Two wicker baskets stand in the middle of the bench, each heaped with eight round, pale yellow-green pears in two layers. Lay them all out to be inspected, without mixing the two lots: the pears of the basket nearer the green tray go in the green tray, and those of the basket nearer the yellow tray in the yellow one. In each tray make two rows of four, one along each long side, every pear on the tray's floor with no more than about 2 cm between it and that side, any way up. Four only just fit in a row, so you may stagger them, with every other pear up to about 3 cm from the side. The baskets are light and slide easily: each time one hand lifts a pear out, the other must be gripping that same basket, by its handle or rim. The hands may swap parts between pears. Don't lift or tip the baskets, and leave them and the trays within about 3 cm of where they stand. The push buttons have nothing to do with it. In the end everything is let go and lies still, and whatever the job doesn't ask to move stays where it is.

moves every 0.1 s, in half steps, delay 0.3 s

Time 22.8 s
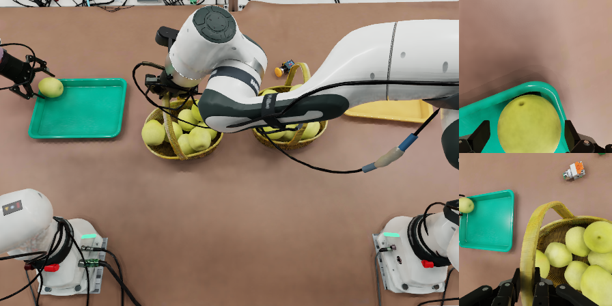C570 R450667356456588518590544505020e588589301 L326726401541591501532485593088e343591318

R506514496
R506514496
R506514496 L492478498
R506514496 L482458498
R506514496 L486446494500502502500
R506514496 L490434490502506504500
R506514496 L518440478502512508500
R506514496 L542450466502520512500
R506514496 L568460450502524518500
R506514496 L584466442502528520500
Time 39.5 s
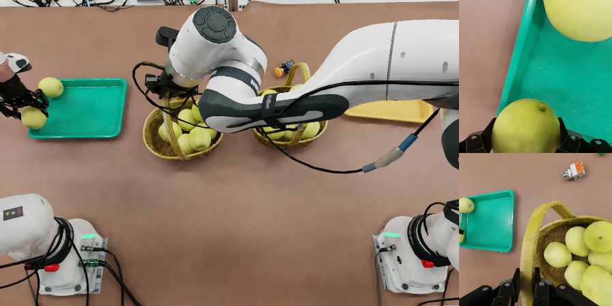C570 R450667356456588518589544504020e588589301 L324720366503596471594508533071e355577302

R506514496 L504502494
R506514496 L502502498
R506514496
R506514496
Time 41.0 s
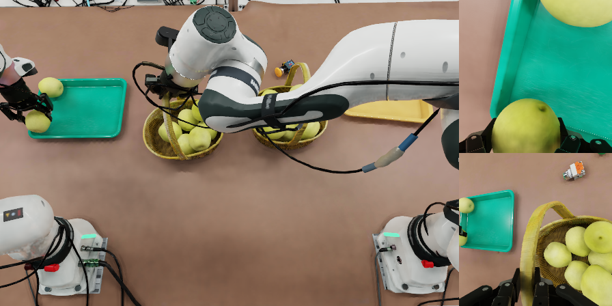C570 R450667356456588518589544504020e588589301 L327722363502595468594509532071e356577303

R506514496 L484518516496498506490
R506514496 L484518516496498506490
R506514496 L486518514496498506490
R506514496 L488518512496500506518
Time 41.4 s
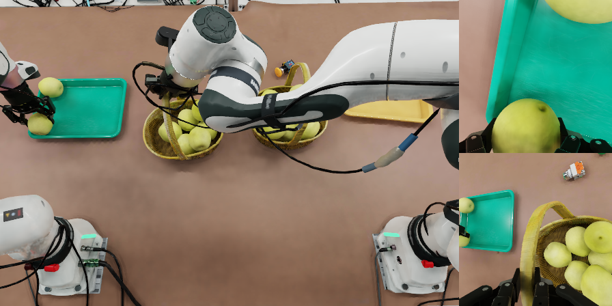C570 R450667356456588518589544504020e588589301 L327725362502594466594509532071e355579306

R506514496 L492516508496500504518
R506514496 L498510506498500502518
R506514496 L500504502498500500515
R506514496
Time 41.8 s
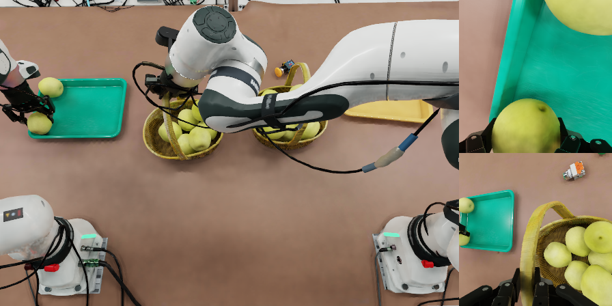C570 R450667356456588518589544504020e588589301 L325727364500594466594512532072e354580307

R506514496 L500492496
R506514496 L502492494
R506514496 L502492494
R506514496 L502494494
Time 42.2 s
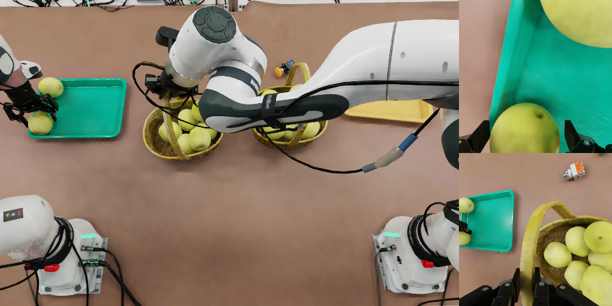C570 R450667356456588518589544504020e588589301 L325729365500594465594512532089e354581310

R506514496 L502494496
R506514496 L502494496
R506514496 L502494498
R506514496 L502472506
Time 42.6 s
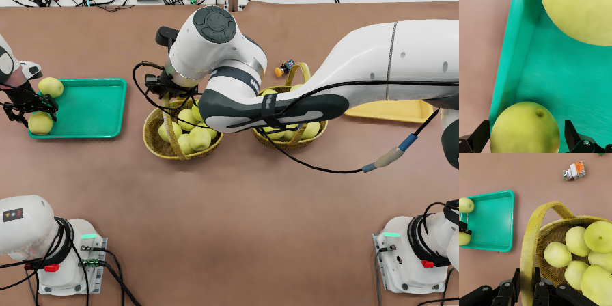C570 R450667356456588518589544504020e588589301 L325729364500593464594513532089e354581309

R506514496 L500450514
R506514496 L506426522502498500500
R506514496 L514414528
R506514496 L538428520506492500500
R506514496 L558448510508486500500
R506514496 L584468498510478500500
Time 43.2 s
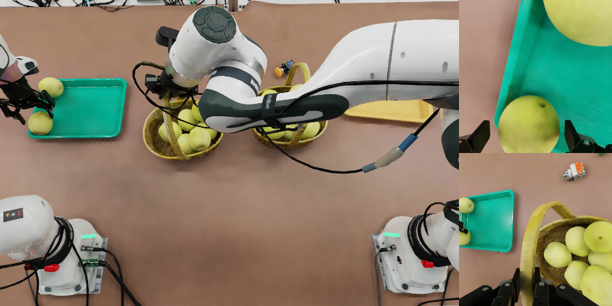C570 R450667356456588518589544504020e588589301 L324722366500593464594513532089e355579307

R506514496 L602478488510472498500
R506514496 L604484482510472498500
R506514496 L604484482512472498500
R506514496 L604484482514472496500
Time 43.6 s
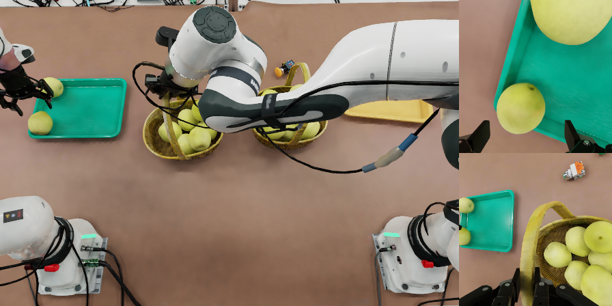C570 R450667356456588518589544504020e588589301 L330713369499594466591514538089e358576302

R506514496 L608484482514470496500
R506514496 L584488486512476496500
R506514496 L584488486512476498500
R506514496 L588490488514474498500
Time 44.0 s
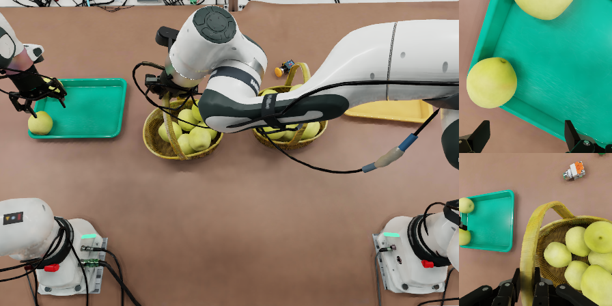C570 R450667356456588518589544504020e588589301 L344711367503595469586514550089e362573296

R506514496 L600492488514470496500
R506514496 L582494488512476496500
R506514496 L584494486512476496500
R506514496 L586494488512474496500
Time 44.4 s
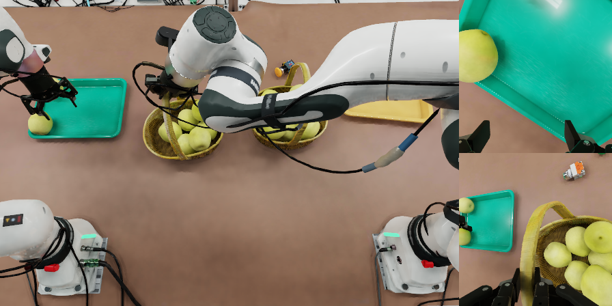C570 R450667356456588518589544504020e588589301 L356709365506596473579512560089e365570291

R506514496 L598494488512472496500
R506514496 L580496488510476496500
R506514496 L584498488510476496500
R506514496 L586500488512474496500
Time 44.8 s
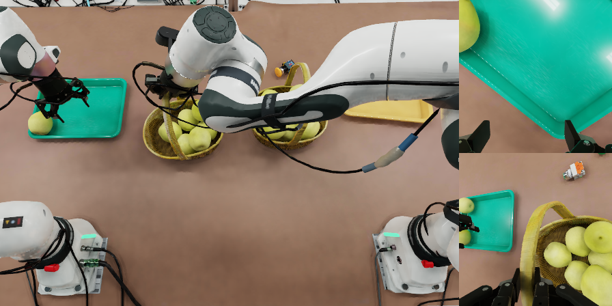C570 R450667356456588518589544504020e588589301 L368708363509597477572510569089e367569286

R506514496 L596500488512472496500
R506514496 L578500488510478496500
R506514496 L580498486510476496500
R506514496 L582498488510474494500
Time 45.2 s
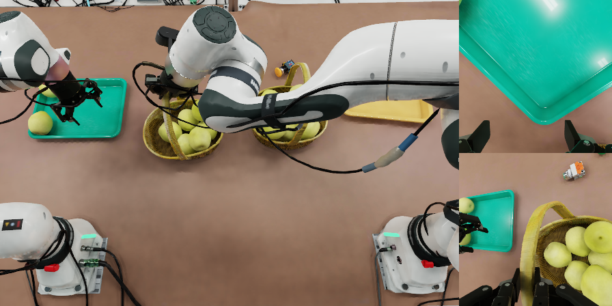C570 R450667356456588518589544504020e588589301 L380709362512597481564508576089e370568283

R506514496 L592500488510470494500
R506514496 L574500490510476496500
R506514496 L576498488510474496500
R506514496 L580498488510472494500
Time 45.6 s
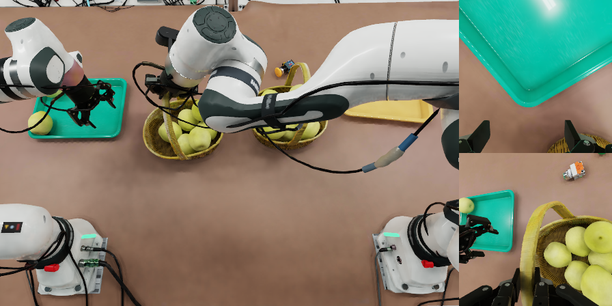C570 R450667356456588518589544504020e588589301 L392709360514598484556505583089e372567281

R506514496 L590498488510468492500
R506514496 L572498488508476494500
R506514496 L572498488508474494500
R506514496 L576496490508472494500
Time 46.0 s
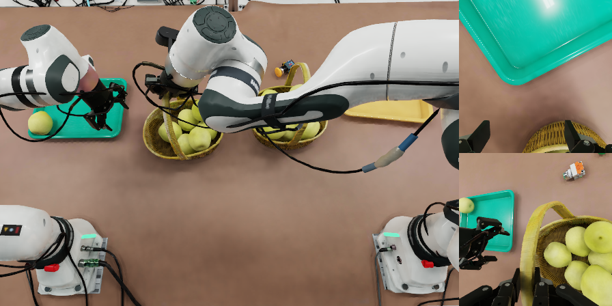C570 R450667356456588518589544504020e588589301 L404710359517598489546502589089e374567279

R506514496 L588496490508468492500
R506514496 L570498490506474494500
R506514496 L566500490506476494500
R506514496 L558502492506476494500
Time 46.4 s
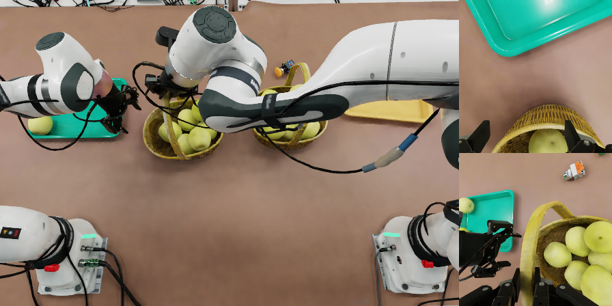C570 R450667356456588518589544504020e588589301 L416710357520598493536500593089e376567278

R506514496 L558502494506476494500
R506514496 L554504494506478494500
R506514496 L546506496504480494500
R506514496 L536508498504482494500
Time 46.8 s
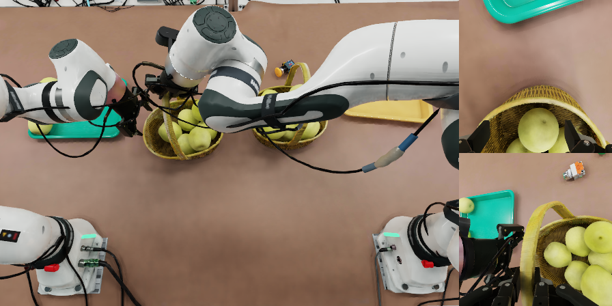C570 R450667356456588518589544504020e588589301 L426709355522597496527498596089e378567278

R506514496 L528510500502484496500
R506514496 L524512502502486496500
R506514496 L524512502502488496500
R506514496 L526514502502488496500
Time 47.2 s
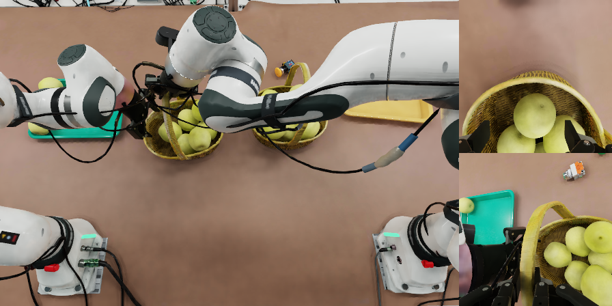C570 R450667356456588518589544504020e588589301 L433709354524597500519495598089e379567277

R506514496 L528514502502488494500
R506514496 L524516502502488494500
R506514496 L518514504500490496500
R506514496 L512514504500492498500
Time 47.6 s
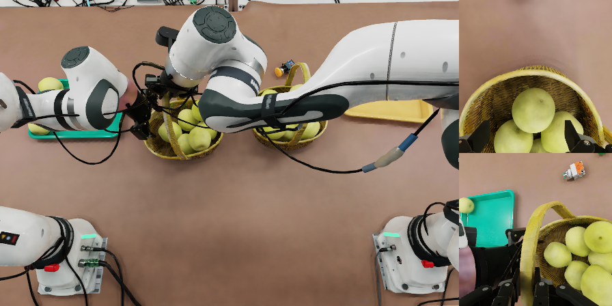C570 R450667356456588518589544504020e588589301 L436708354525597501516495599089e379567277

R506514496 L508514506500494498500
R506514496 L508512506502494498500
R506514496 L508512506
R506514496 L508512504
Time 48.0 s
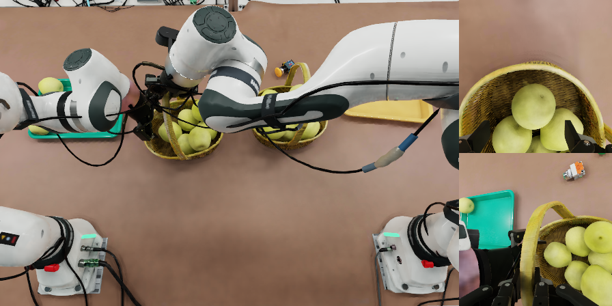C570 R450667356456588518589544504020e588589301 L437709353526597502514495599089e380567277

R506514496 L506510502
R506514496 L504506500
R506514496
R506514496 L502496502
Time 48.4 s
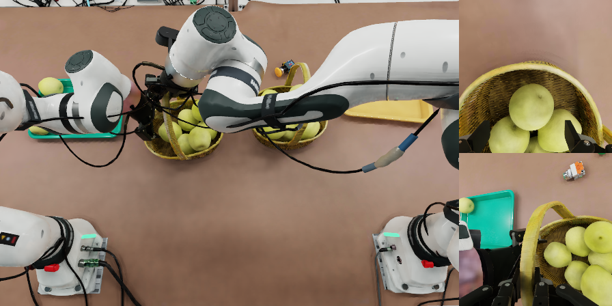C570 R450667356456588518589544504020e588589301 L438710354526597503512494599089e380568278

R506514496 L502494502
R506514496 L500494502
R506514496 L500494502
R506514496 L500494502
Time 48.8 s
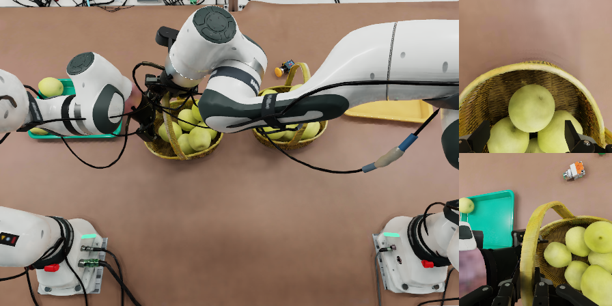C570 R450667356456588518589544504020e588589301 L439711354526596503511494599089e381568280

R506514496 L500496502
R506514496 L500496500
R506514496
R506514496
R506514496
R506514496
R506514496
R506514496
R506514496
R506514496
R506514496
R506514496 L504516500498502498500
R506514496 L508536500
R506514496 L514558502498504498500
R506514496 L520578504
R506512496 L524592506
R506514496 L528598508
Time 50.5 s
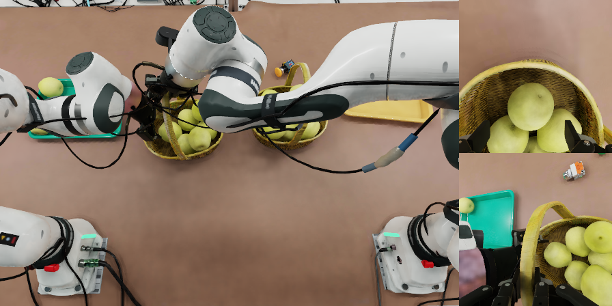C570 R450667356456588518589544504020e588589301 L439711354527596503511494599089e381568281

R506514496 L528588510
R506514496 L526578512
R506514496 L520558512
R506514496 L514540510
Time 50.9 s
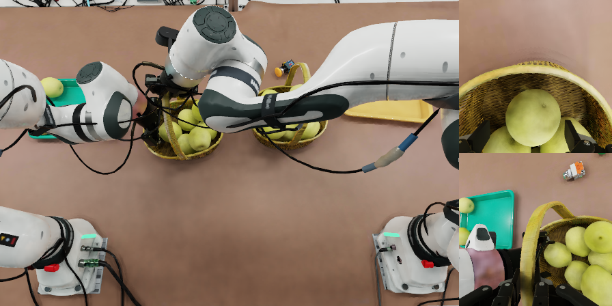C570 R450667356456588518589544504020e588589301 L441720353527596503512494599089e383571289

R506512496 L510526508
R506514496 L508518508
R506514496 L506516506
R506514496 L506518506
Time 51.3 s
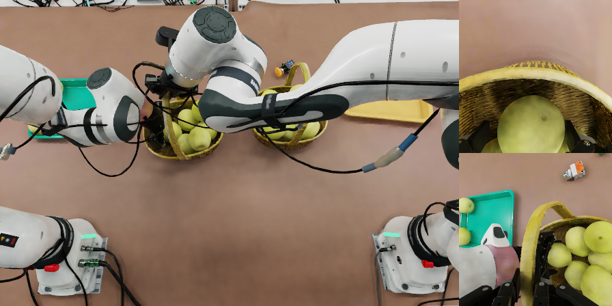C570 R450667356456588518589544504020e588589301 L443726354527596502513495599089e385574297

R506514496 L506518504500500500460
R506514496 L504516502498500500460
R506512496 L504512502498500500460
R506514496 L502506502498500500460
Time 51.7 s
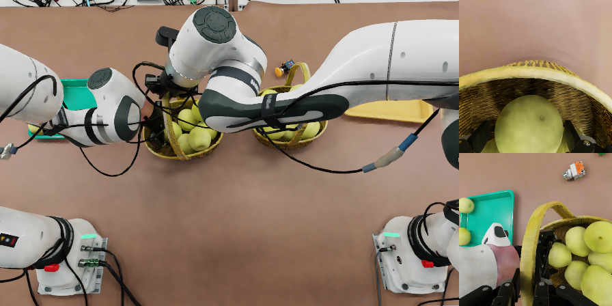C570 R450667356456588518589544504020e588589301 L443727354527596502512494599088e385574298

R506514496 L500502502500500500460
R506514496 L498502500500500500460
R506514496 L498502500500500500460
R506512496
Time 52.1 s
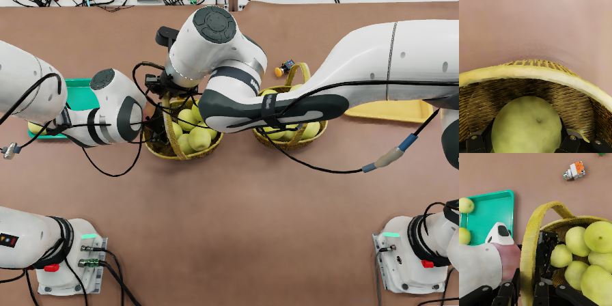C570 R450667356456588518589544504020e588589301 L444728355528596502512495599070e386575299

R506512496
R506514496
R506514496
R506512496 L492480500
R506512496 L486458500
R506512496 L476428500
R506512496 L468398498500502502490
R506512496 L454380500500508504490
R506512496 L442372502502512506490
R506512496 L412374508502520510490
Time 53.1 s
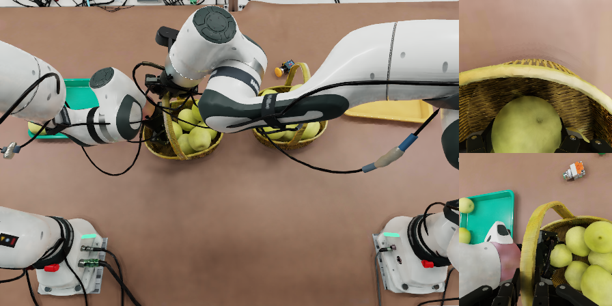C570 R450667356456588518589544504020e588589301 L444727355528596501512495599070e386575299

R506512496 L386384514502528514490
R506512496 L372408520502528514490
R506514496 L372430524502526512490
R506512496 L382446526502524512490
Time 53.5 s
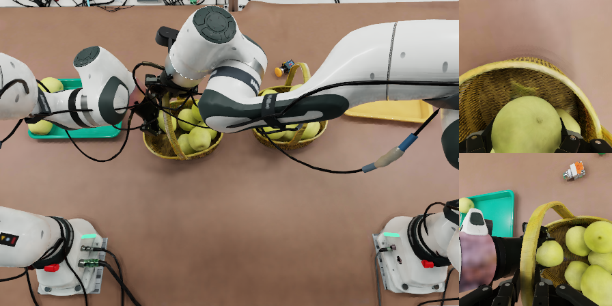C570 R450667356456588518589544504020e588589301 L439712358528596498520496598070e381569286

R506512496 L412462514500518510490
R506512496 L416470516500516510490
R506512496 L414474520498516510490
R506512496 L402478526498516510490
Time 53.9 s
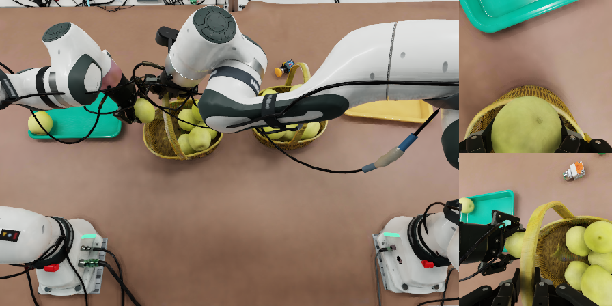C570 R450667356456588518589544504020e588589301 L423704363524597496533496594070e376567279

R506512496 L416480522498512508490
R506512496 L414488526498512508490
R506512496 L412496528498512508490
R506512496 L404502534496514508490
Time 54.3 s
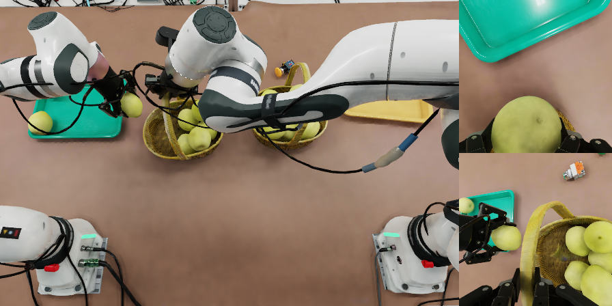C570 R450667356456588518589544504020e588589301 L413702368521598495540496592071e375567279

R506512496 L420502528496510506490
R506512496 L418504530494510506490
R506512496 L416506532494512508490
R506512496 L408506536494514508490
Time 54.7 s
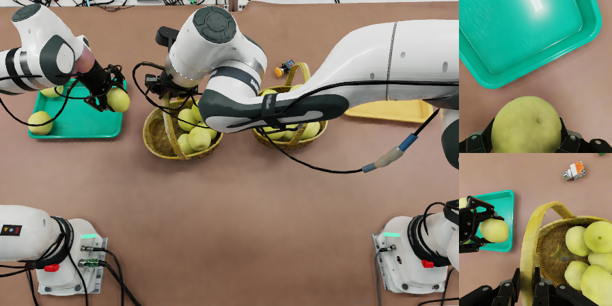C570 R450667356456588518589544504020e588589301 L402702372519598494545496589071e373568282

R506514496 L422502528496512508490
R506512496 L420504530496512508490
R506512496 L416504530494512508490
R506512496 L406504534494514508490
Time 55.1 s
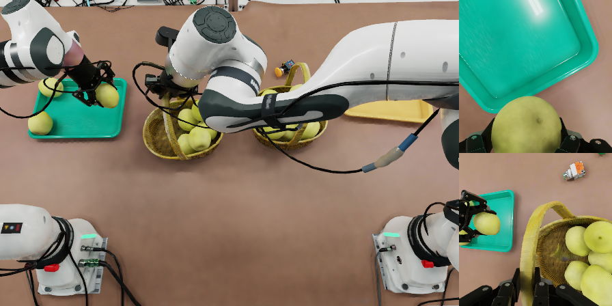C570 R450667356456588518589544504020e588589301 L391705378518598493550497586071e371569287

R506514496 L420500528494512506490
R506512496 L416504530494512506490
R506512496 L414506530494514506490
R506512496 L406506534494516508490
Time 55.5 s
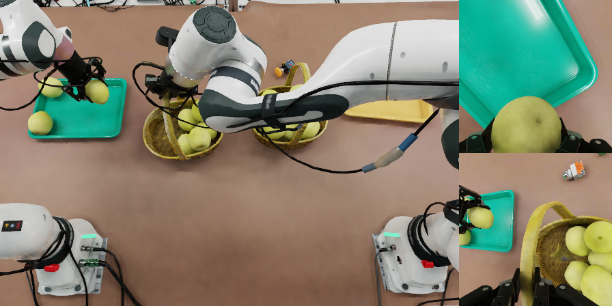C570 R450667356456588518589544504020e588589301 L381707383516598491555499583071e369571293

R506512496 L420502526494512508490
R506512496 L418502528494514508490
R506512496 L414504528494516508490
R506512496 L404506532494518508490
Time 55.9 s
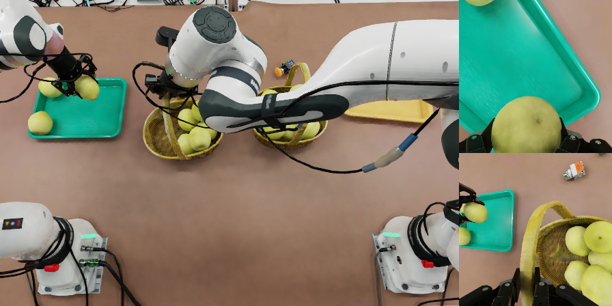C570 R450667356456588518589544504020e588589301 L371709388514598490561500579071e366574299

R506512496 L420502524494512506490
R506512496 L420502524492512506490
R506512496 L424502522492514506490
R506512496 L426498522494514508490
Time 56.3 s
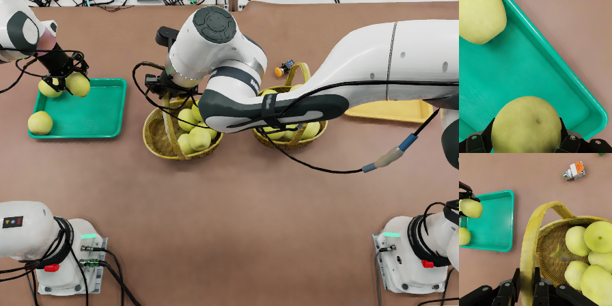C570 R450667356456588518589544504020e588589301 L361712394512599488566501575071e364577305

R506512496 L432502520494512508490
R506512496 L440502514494510506490
R506512496 L450500508494508506490
R506512496 L462502502494504506490
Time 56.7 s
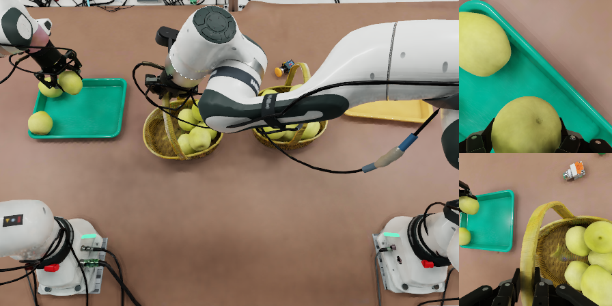C570 R450667356456588518589544504020e588589301 L353715397510599486571502571071e361580310

R506512496 L470500498494502506490
R506514496 L474500494496502506490
R506512496 L476500492496502506490
R506512496 L476500494496502506490
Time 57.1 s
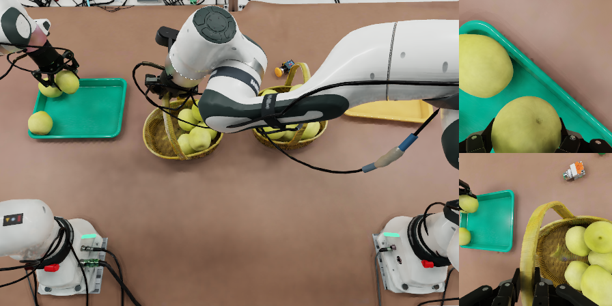C570 R450667356456588518589544504020e588589301 L348718400509598485573503568071e360583314

R506512496 L474500496498502506490
R506512496 L474498498498502506490
R506512496 L474494498500500506490
R506514496 L474488498500500506490
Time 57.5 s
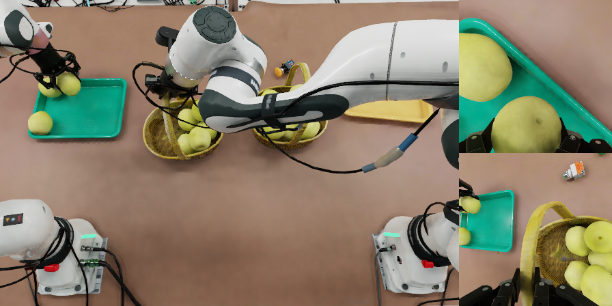C570 R450667356456588518589544504020e588589301 L348721400509598484574504567071e359585316

R506514496 L476484498500500506490
R506512496 L476482498500500506490
R506512496 L476482498500500506490
R506512496 L480482496
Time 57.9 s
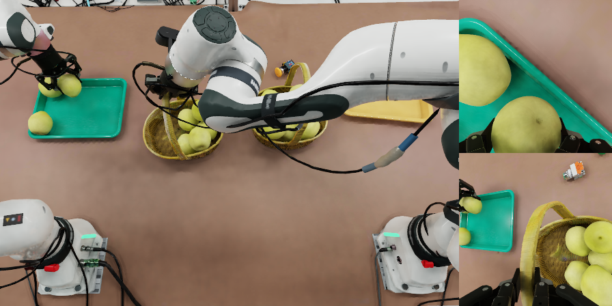C570 R450667356456588518589544504020e588589301 L347723400509598484574504567070e359586317

R506512496 L488484494
R506512496 L496486492
R506512496 L502488492
R506514496 L506488492
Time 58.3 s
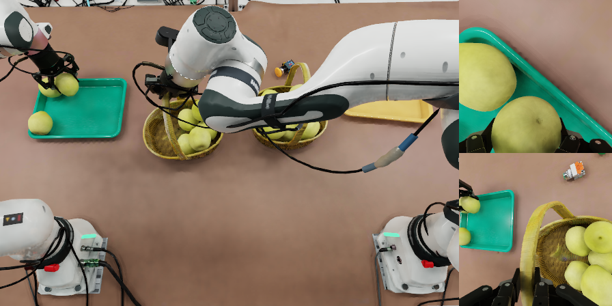C570 R450667356456588518589544504020e588589301 L345722400507598484574505567070e358586317

R506512496 L506492492
R506512496 L506494492
R506512496 L506500494
R506512496 L506502494
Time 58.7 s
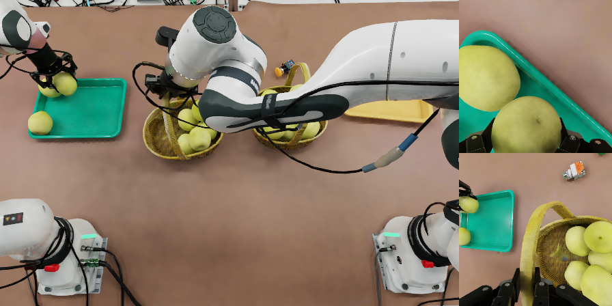C570 R450667356456588518589544504020e588589301 L344721400507598484574506567070e358585316

R506512496 L504504494
R506512496 L504502496
R506512496
R506512496
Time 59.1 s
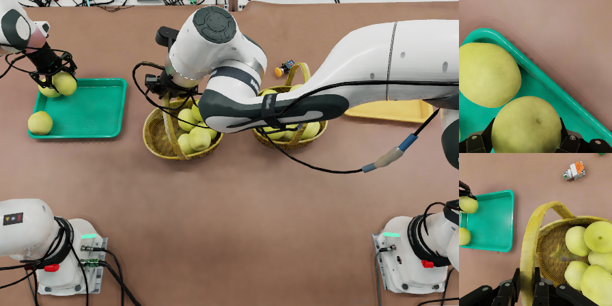C570 R450667356456588518589544504020e588589301 L344720400507598483574506567070e358585316

R506512496
R506512496
R506512496
R506512496
